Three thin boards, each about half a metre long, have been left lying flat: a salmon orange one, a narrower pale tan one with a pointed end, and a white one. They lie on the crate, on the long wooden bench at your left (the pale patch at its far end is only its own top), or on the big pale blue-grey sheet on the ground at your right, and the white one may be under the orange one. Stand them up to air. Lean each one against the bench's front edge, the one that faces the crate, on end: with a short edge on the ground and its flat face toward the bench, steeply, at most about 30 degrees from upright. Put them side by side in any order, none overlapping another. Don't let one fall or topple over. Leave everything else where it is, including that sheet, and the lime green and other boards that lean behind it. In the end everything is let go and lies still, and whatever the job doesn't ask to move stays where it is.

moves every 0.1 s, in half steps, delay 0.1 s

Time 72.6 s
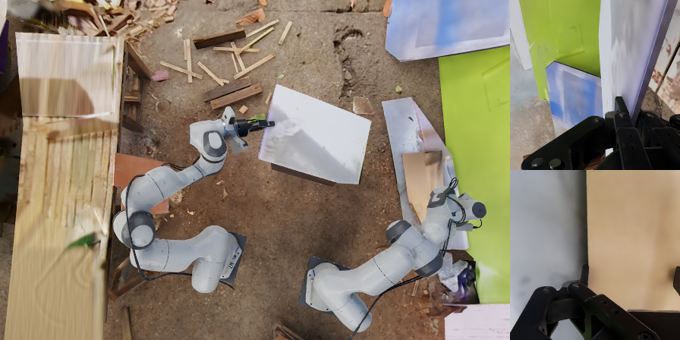C584 R719938237498600498400498507080e630803205 L503824329590538519461592502007e387757226

hold
L508482497500502490493
L508480497500502490492
L508480497500502490492
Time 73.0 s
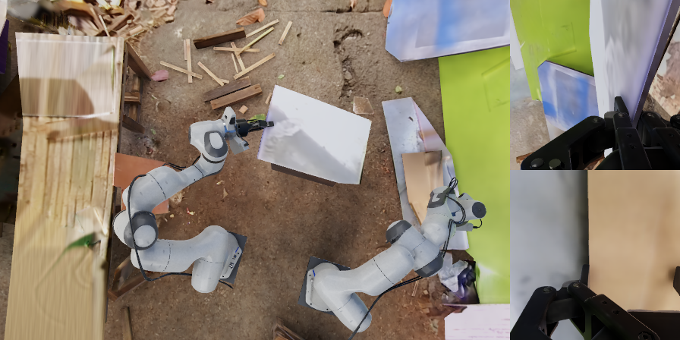C584 R719938237498600498400498506080e630803205 L502827330589541520458591502008e388755226

R500494498501500504500 L515450494500502490492
R502488498501500506500 L520420489498504490492
R502484498502498510500 L524394486498506490492
R503478495500498512500 L526376484497506492493
R506474497500496512500 L523368482497506494493
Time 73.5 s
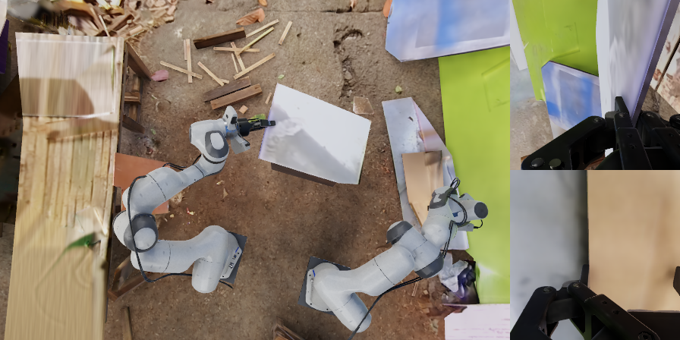C584 R719937237495600498400495507080e631804204 L504821329589541520458591504007e389753225

R506472499502496510500 L525362480495508495493
R507470503502496510500 L527362481496508501493
R505470503502494512500 L529360481497508505493
R505470503502494512500 L533360481497508507493
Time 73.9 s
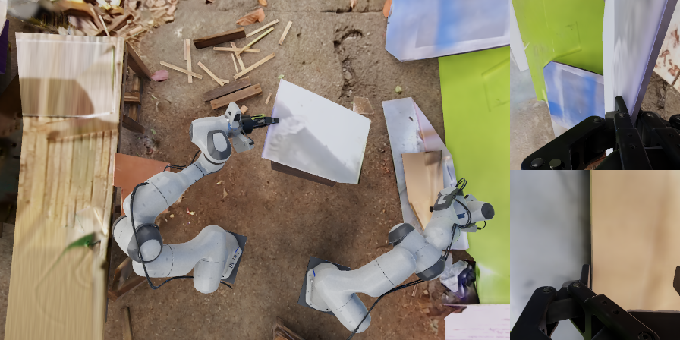C584 R719934236488599498401488506080e633805202 L508806329587545521453588506007e396745219

R505476503503494508500 L537362480498508511493
R505482503503494504500 L537366480496508511493
R501488504 L537368480496508513493
R499490506 L537368480496506513493
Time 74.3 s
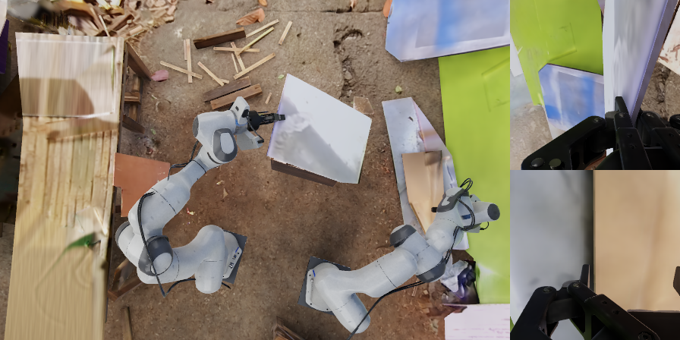C584 R720933235486599499401486506080e634806200 L514792328582553521444583508007e406737213

R497488507 L539368480496506515493
R499488504 L539370480496506515493
R499488504 L541370477496504515493
R498488502 L541370477498504514493
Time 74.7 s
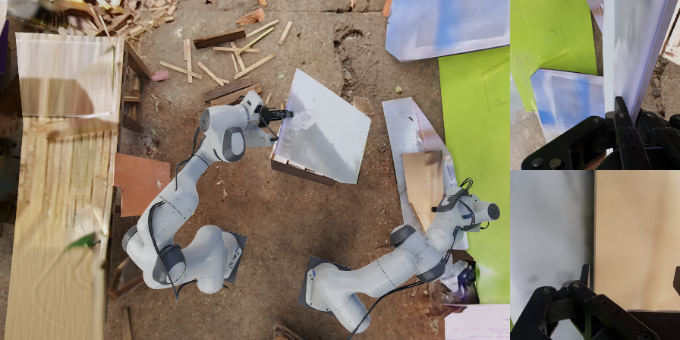C584 R720933236485599499401486504080e634806200 L521779327576562521435575511007e416732210

R498490500 L541372475498504514493
R496492499 L541372475496504515493
R496494499 L541374475497502517493
R496494499 L541374475497502519493
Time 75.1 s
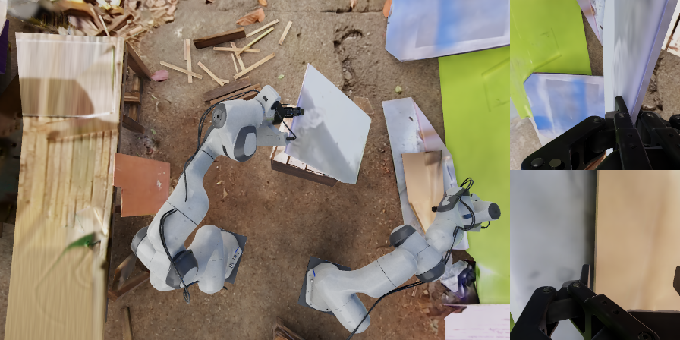C584 R720932236485599499401485503080e634806200 L529768326570568522429569514007e424730209

R496494499 L543376475499500518493
R495496497 L543376477499500518493
R495498497 L539382478499500516493
R495500497 L525400478498500511493
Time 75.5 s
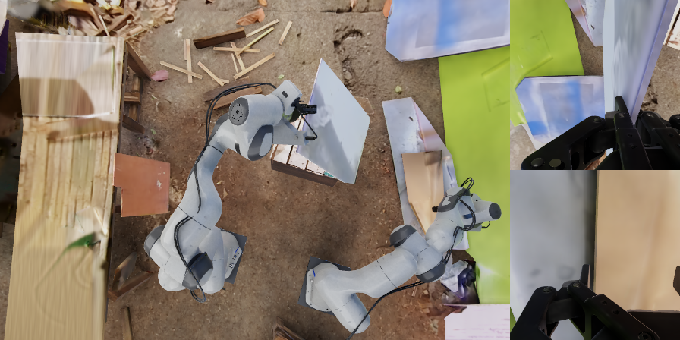C584 R720932236485599499401485503080e634805200 L537756324562575523421559516007e435728209

R496500499 L517406479495500509493
L507412479495500505493
L500412478494500503493
L500416476494500499493
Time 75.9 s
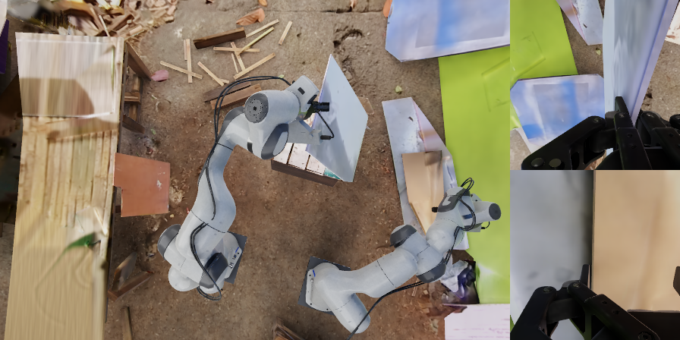C584 R720931236485599499401485504080e634805200 L542749324555580524417553517007e445728210

L498422474493500497493
L498428474491500495493
L496432472491500495493
L496434472491500495493
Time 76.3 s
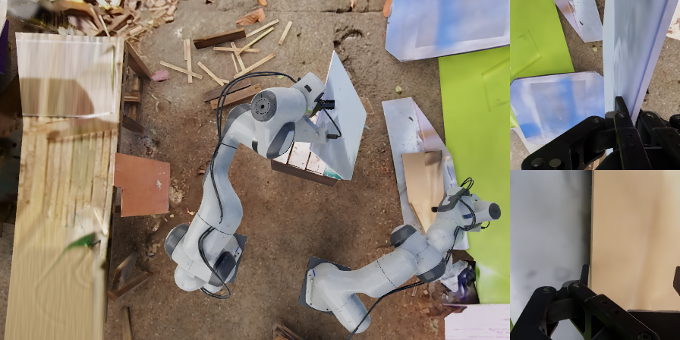C584 R719931236485599499401485503080e634805200 L544744325552581526415549517007e450729210

L496436472491502495493
L495436470491502493493
L492442473493502493493
L488448474493502493493
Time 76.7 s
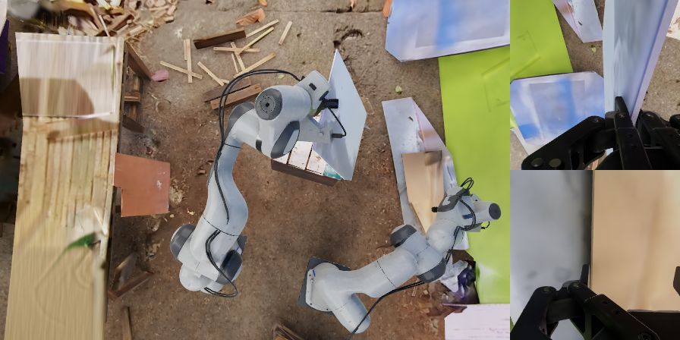C584 R719931236485599499401485503080e634805200 L546741324551582526414548517007e454730211

L485454472491502491493
L483456472491502491493
L483456472490502489493
L483456472490502489493
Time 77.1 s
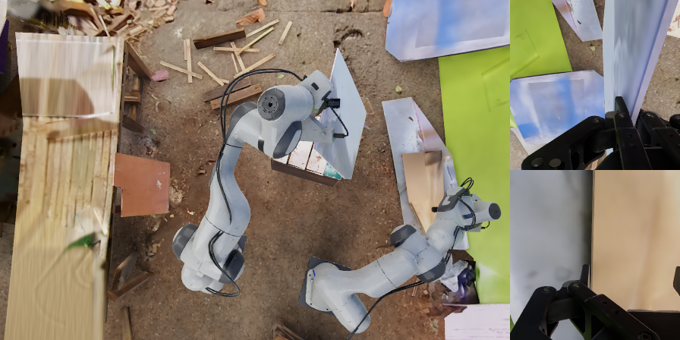C584 R720931236485599499401485503080e634805200 L546741324550582526414547517007e455730211

L482462475491502491493
L484474478493502493493
L491486483495502495493
L498498488
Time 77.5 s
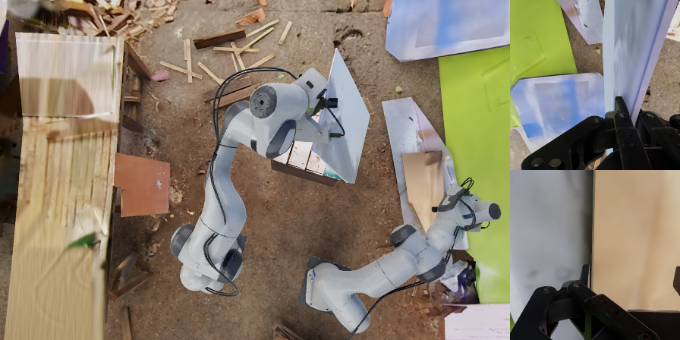C584 R720931236485599499401485504080e634805200 L543735322554581523416551516007e454730211

L505504493
L505510495
L504510499
L500508502
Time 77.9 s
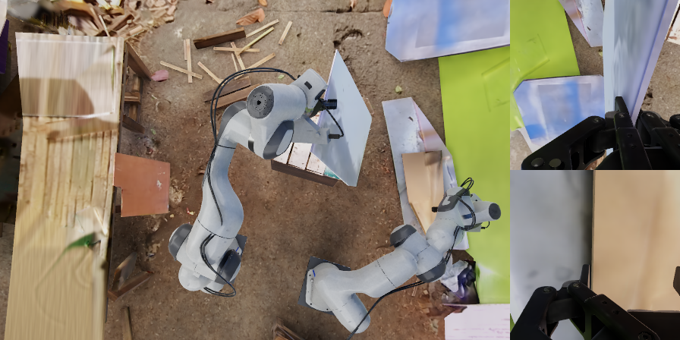C584 R720931236485599499401485504080e634805200 L544735321554581522416552516007e453730211

L499504504
L499500504
L499498504
L501496504
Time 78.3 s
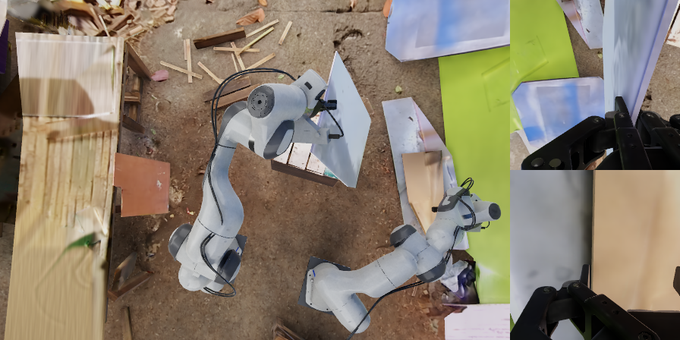C584 R720931236485599499401485504080e634805200 L544736320554581521416552516007e452729211

L501496504
L503498504
hold
hold
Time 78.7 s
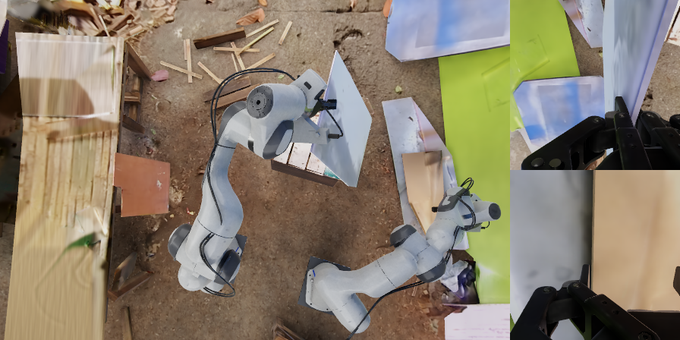C584 R720931236485599499401485504080e634805200 L544735321555581522416552516007e452729211

hold
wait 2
R502506500 L470498503
R502512500 L440494505501498504493
R502516500 L414490508
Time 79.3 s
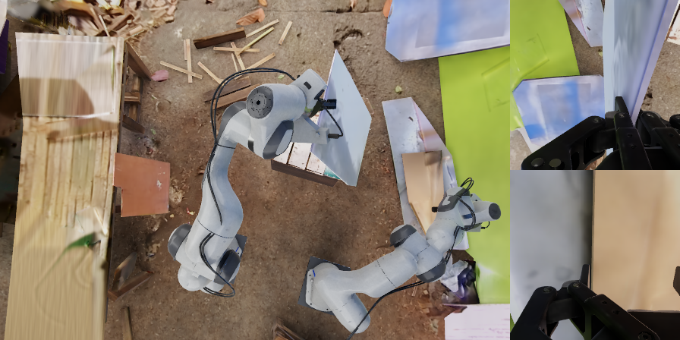C584 R720931236485599499401485504080e634805200 L543735321554581523416552516007e451729211

R504516499 L425490502
R504516501 L419492499
R507516503 L415496497498500500493
R509518505 L404498497
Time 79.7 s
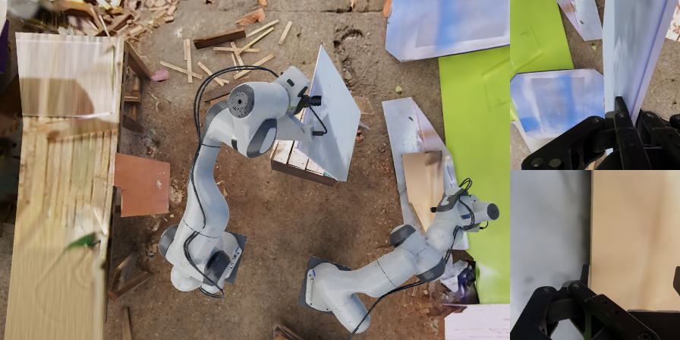C584 R719933235485599498401485504080e634806200 L531733324553581525415551515007e444729210

R509516507 L426500494
R511512506 L424498492496502503493e456500491
R511508506 L420500493e460500490
R511504506 L408502496497502507493
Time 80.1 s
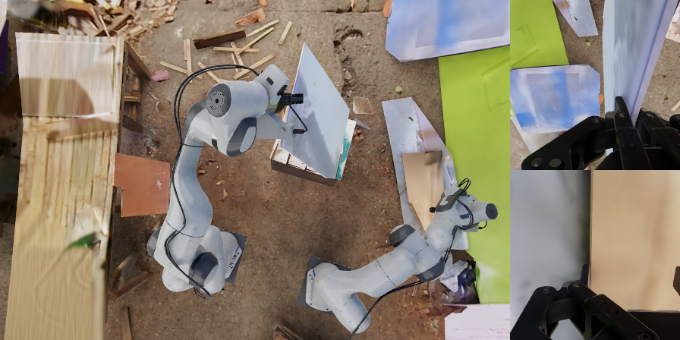C584 R719935235485599498401485503080e634807200 L519732325553581526415551514007e436728209

R511502506 L426504496497502505493
R507504505 L424504494497502505493
R501504504 L420504494497502505493
R492504503 L408506496497500507493
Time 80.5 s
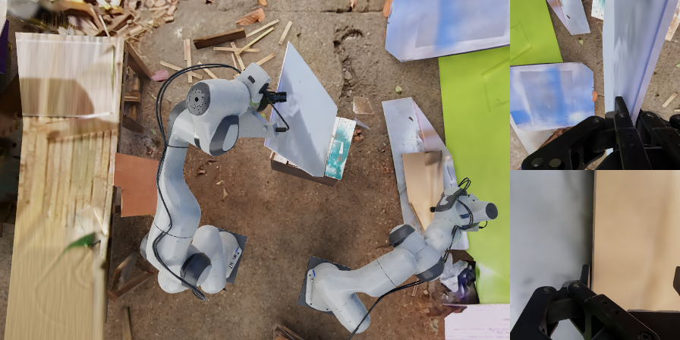C584 R719935236485599498401485503080e634808200 L507731327552581527415550514007e430729208

R492504503 L424506494497500505493
R488502504 L422506494497500505493
R484502503 L418506495497502505493
R478502503500504502500 L408508496497502507493
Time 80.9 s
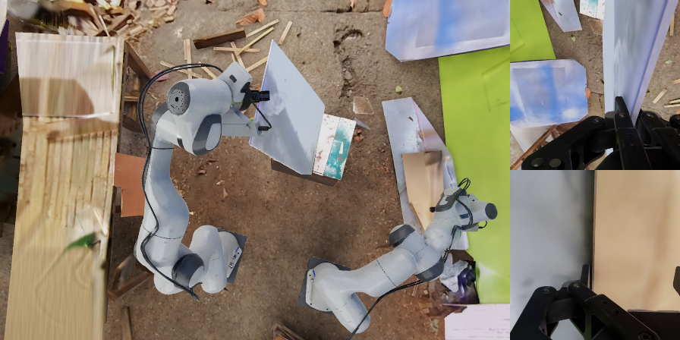C584 R719936236486599499401486503080e634808200 L495731328551581528414549513007e425729207

R478502503 L424508496497502505493
R476498504 L421510498495500505493
R474498504 L417512501495500507493e487502494
R470498505500506502500 L405512503497500507493
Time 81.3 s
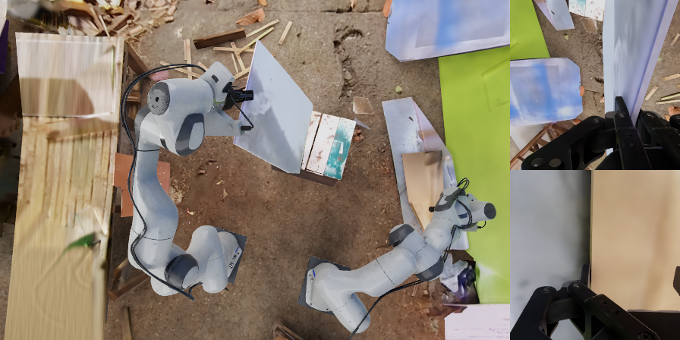C584 R719936236486599499401486504080e634808201 L485731328550582529413548513007e422730206

R470498505500506502500 L423510502497500507493
R466498505500508502500 L421508502497500507493
R462498506500508502500 L417510501497500507493
R458498505501508504500 L406512505497498507493
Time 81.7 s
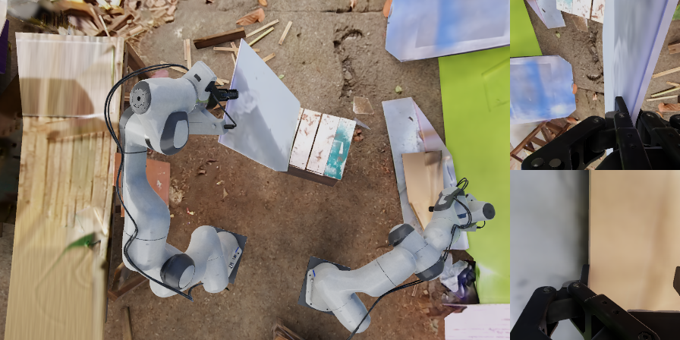C584 R718936237487599499401487504080e633807201 L473733330548582530412546513007e419730205

R460498504501506504500 L423508502497500507493
R456498503499508506500 L421510500497500507493
R456498503499508506500 L417510501495500507493
R452498506499508506500 L408512505495498509493
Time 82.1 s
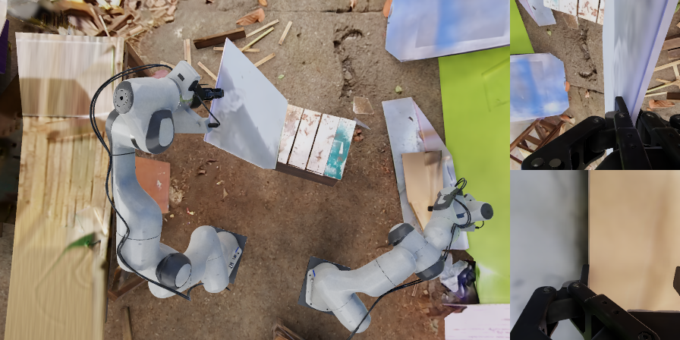C584 R717937237488599500401488506080e633805202 L461735332547583531412545512007e416731204

R456498503501508506500 L425508502497498507493
R454498503501508506500 L423510502497500507493
R454498503501508506500 L421516500497500507493
R450498504499508506500 L411522502497500509493
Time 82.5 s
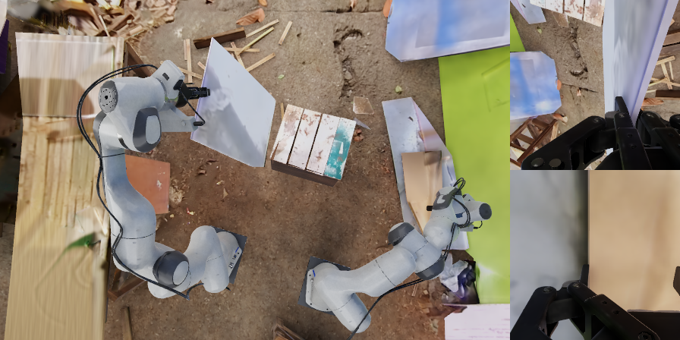C584 R716937237488599500401488507080e632804203 L450738334545584531411543511007e414732204

R454498503499508506500 L429516499497500507493
R452498506499508506500 L429522497497500507493
R452498506499508506500 L427530499497500507493e497500496
R450498506501508506500 L417540501497498507493e495500497
